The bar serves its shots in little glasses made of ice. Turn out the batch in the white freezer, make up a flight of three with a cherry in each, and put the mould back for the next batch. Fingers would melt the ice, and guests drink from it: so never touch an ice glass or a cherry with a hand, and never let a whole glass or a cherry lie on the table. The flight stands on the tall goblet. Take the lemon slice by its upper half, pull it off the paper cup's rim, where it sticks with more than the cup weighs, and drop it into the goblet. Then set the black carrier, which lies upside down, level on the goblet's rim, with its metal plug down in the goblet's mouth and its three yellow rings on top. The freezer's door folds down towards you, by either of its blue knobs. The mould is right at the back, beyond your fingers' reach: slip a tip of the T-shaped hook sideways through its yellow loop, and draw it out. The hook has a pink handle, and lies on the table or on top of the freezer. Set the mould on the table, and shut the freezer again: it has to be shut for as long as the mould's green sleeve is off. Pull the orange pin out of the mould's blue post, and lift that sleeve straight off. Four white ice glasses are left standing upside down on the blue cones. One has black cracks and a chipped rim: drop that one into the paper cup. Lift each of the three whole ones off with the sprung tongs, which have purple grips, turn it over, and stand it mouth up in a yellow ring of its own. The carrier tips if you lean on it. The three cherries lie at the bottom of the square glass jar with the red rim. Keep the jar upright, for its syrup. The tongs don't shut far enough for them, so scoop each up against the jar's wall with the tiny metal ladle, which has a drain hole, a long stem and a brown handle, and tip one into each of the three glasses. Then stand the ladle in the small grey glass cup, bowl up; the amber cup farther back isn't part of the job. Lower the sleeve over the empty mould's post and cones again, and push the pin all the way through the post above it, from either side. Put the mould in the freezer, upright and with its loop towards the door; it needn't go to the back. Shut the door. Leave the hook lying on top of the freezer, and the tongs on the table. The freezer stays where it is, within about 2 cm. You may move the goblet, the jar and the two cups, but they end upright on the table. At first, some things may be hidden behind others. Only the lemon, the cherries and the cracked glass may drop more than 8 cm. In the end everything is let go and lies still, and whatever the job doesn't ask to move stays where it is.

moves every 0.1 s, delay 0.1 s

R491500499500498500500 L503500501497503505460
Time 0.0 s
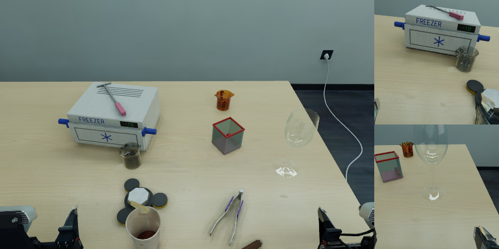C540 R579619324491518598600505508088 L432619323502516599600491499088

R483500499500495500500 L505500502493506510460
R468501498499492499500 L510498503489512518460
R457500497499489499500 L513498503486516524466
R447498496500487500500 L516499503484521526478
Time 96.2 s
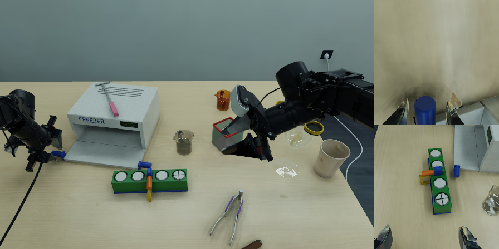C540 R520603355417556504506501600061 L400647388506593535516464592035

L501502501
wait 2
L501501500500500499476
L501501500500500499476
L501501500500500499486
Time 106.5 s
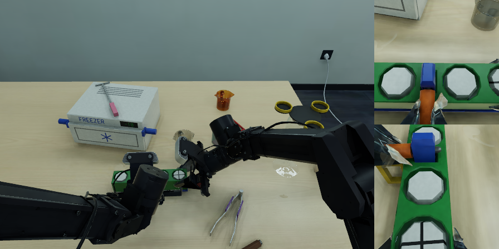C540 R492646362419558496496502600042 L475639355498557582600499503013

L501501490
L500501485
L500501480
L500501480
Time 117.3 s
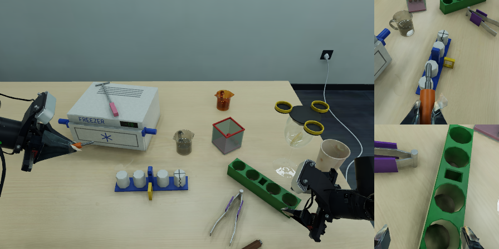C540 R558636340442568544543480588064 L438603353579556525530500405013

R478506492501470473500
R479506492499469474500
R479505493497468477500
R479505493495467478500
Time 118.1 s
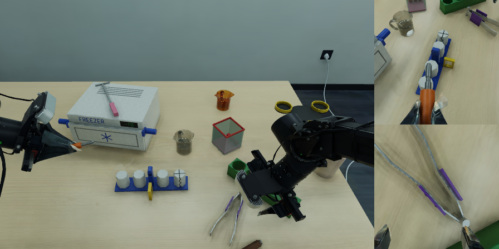C540 R538637340462592496451483585064 L438603353579556525530500405013

R487503496486462491500
R489502496485463494500
R495502493486470495500
R500500491488478496500
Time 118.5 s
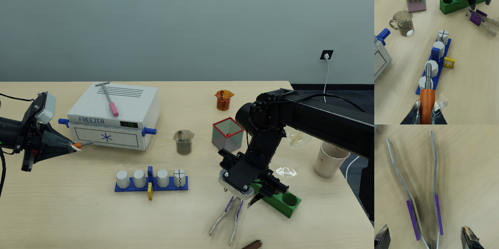C540 R530638342475592469418497557064 L438603353579556525530500405013

R503498493493488497500
R503499496498496499500
R504499497
R503499497
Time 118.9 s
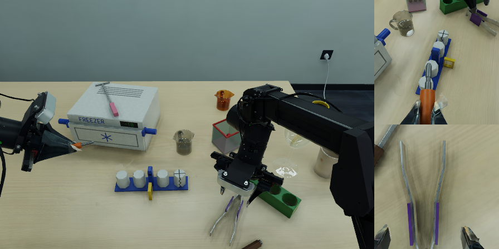C540 R530639342478590463413499550064 L438603353579556525530500405013

R503497496
R503497496
R504497496
R504497496
R503497496
R503497496
R503497496
R503497496
R503497496
R504497496
R503497496
R503497496
R503498496
R503498496
R504498496
R504498497
R503498497
R503498496
R503498497
R503498497
R503498497
R503498497
R503498497
R503504496498499498500
R504511495498498497500
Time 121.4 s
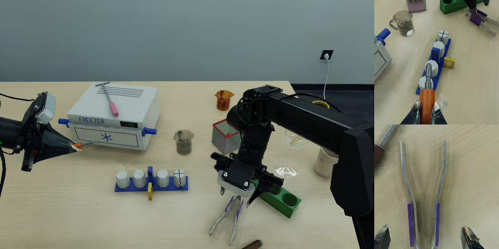C540 R530638342478590463413499550064 L438603353579556525530500405013

R503521496
R501528499
R499526499
R498521497
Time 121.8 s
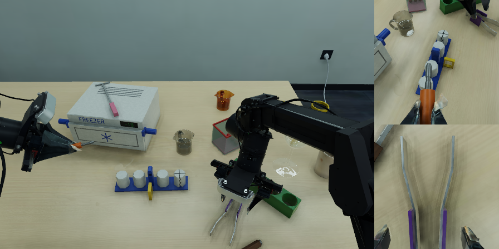C540 R530646340479590461413501549064 L438603353579556525530500405013

R499512498
R501506500
R502503500
R502503499
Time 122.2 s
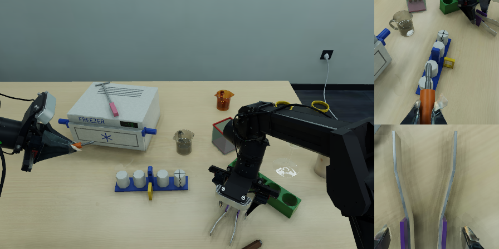C540 R529648340479590461412501548064 L438603353579556525530500405013

R502503499
R502503500
R502503500
R502502500
R502502500
R502503500
R502503500
R502502500
R502502500
R502503500
R502503500
R502502500
R502502500
R502503500
R502503500
R502502500
R502502499
R502503499
R502503500
R502502500
R502502500
R502504500500501499500
R502506501
R501505501
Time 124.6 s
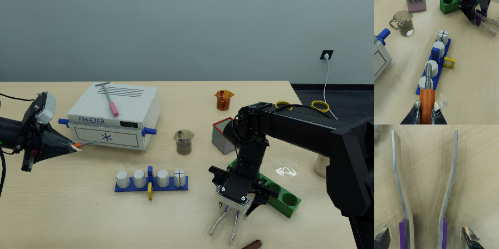C540 R529649340479590462412500548064 L438603353579556525530500405013

R501503500
R501503500
R501503500
R501503499
R501503499
R502503500
R502503499
R501503499
R501503499
R501503499
R502503499
R502503499
R501503499
R501502500
R501502500
R501502500
R501502500
R502502499
R502502499
R501502499
R501502499
R502502500
R502502500
R501502500
R501501500500500500461
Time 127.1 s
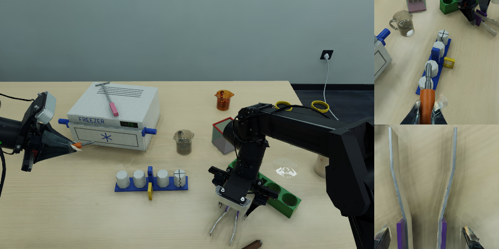C540 R529649340479590462413500548064 L438603353579556525530500405013

R500500500500500500461
R500500500500500500474
R500500500500500500493
hold
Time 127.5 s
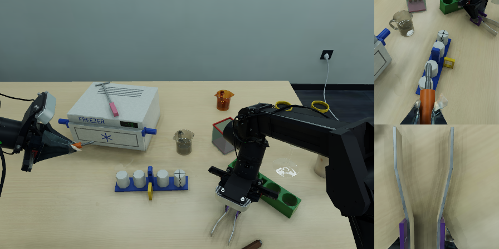C540 R529649340479590462413500548029 L438603353579556525530500405013

hold
hold
R500500500500500500507
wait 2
R500491500
R500482499
R500473498500502498500
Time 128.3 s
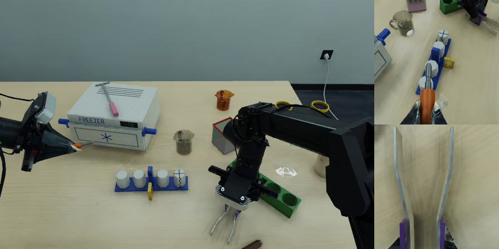C540 R529647340479590462413500548029 L438603353579556525530500405013

R499468497500504497500
R497473497500513490500
R495481496501521485500
R492485496502529481500
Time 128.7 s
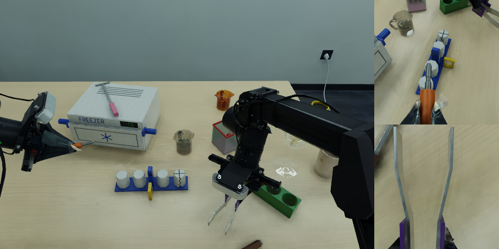C540 R528638340483592466420507560029 L438603353579556525530500405013

R491485498504534480500
R489485499506536482500
R489486499508537483500
R487487501510538486500
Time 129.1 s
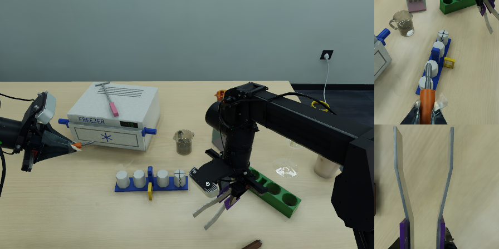C540 R523633338493597477454517587029 L438603353579556525530500405013

R485489502511539488500
R484490502512540490500
R484492501512540492500
R484492502513540495500
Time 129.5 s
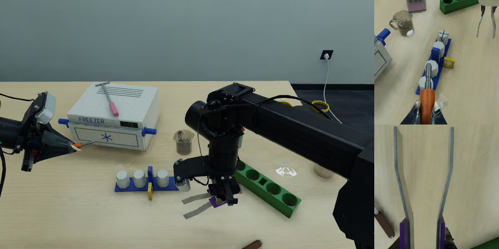C540 R517630337500600492501508600029 L438603353579556525530500405013

R484494502514540497500
R483496503515540499500
R482497503515540501500
R482497503516539504500
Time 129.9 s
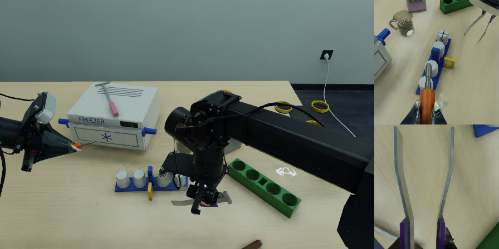C540 R510629336503600506546493588029 L438603353579556525530500405013

R482498504516539506500
R482499504516539509500
R482500505517539511500
R483501506517539513500
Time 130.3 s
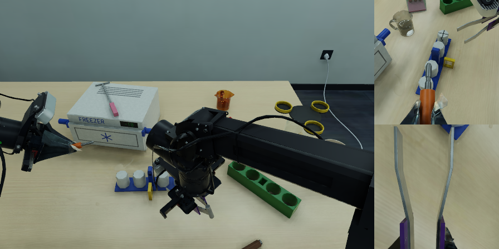C540 R504631334503598522582485556029 L438603353579556525530500405013

R482501508518538514500
R483502509517536516500
R485502509516534517500
R489504510513524513500
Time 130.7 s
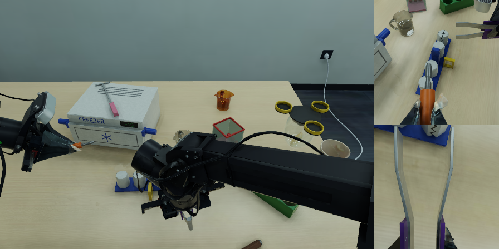C540 R498634334500593537599494514029 L438603353579556525530500405013

R493507510510515508500
R497503506505507504500
R499499502502503502500
R500498502
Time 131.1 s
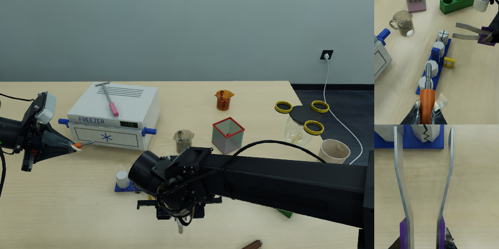C540 R497637335499591541600500503029 L438603353579556525530500405013

R500498503
R499497503
R499496504
R499496504
R499496504
R499496504
R499496504
R499496504
R499497503
R500498503
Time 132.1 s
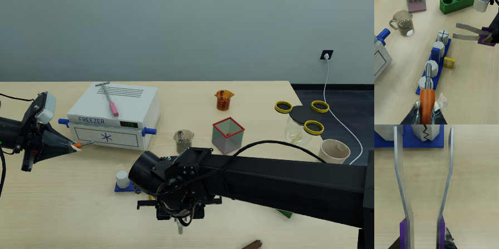C540 R497637335498591541600501502029 L438603353579556525530500405013

R500498502
R501498502
R501498502
R501498502
R501498502
R501498502
R501498502
hold
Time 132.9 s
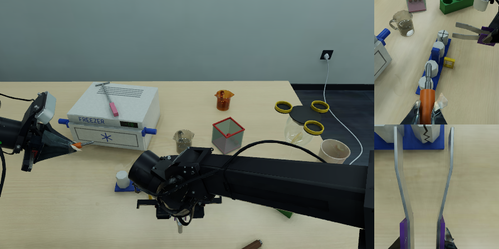C540 R497636335498591542600501502029 L438603353579556525530500405013

hold
hold
hold
R499511500
R499521500
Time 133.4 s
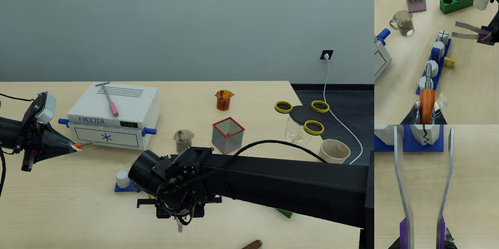C540 R497637335498590543600501502029 L438603353579556525530500405013

R498528500500499500500
R497532500
R498526500
R498520501
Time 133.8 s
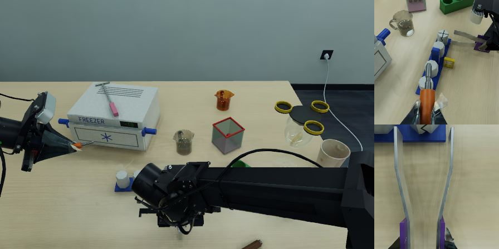C540 R497647335498590543600501502029 L438603353579556525530500405013

R498511501
R499507500
R500504499
R500504499
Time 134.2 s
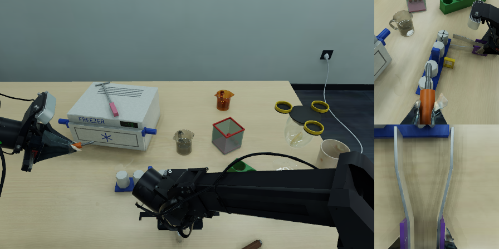C540 R496649335497590543600502502029 L438603353579556525530500405013

R500504499
R500504499
R500504499
R500504499
R500503499
R500502499
hold
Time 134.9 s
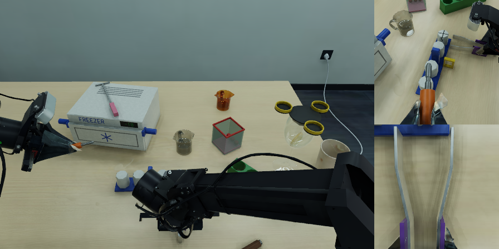C540 R496649335498590543600501502029 L438603353579556525530500405013

hold
R499501499499499500525
R499501500499499500525
R499500499500499500514
R499500499
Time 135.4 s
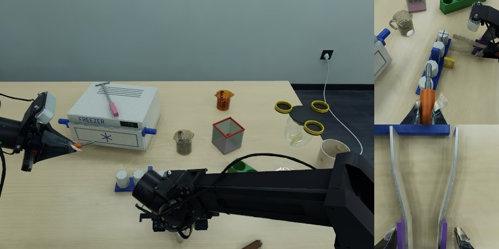C540 R496650335498590543600501503053 L438603353579556525530500405013

hold
hold
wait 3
R500499501505501500500
R500499501511501500500
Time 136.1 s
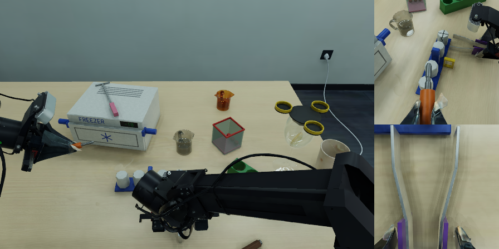C540 R496650335498590544600501503053 L438603353579556525530500405013

R500496503518502500500
R499493506523503502500
R499492507525503502500
R499492507525503502500
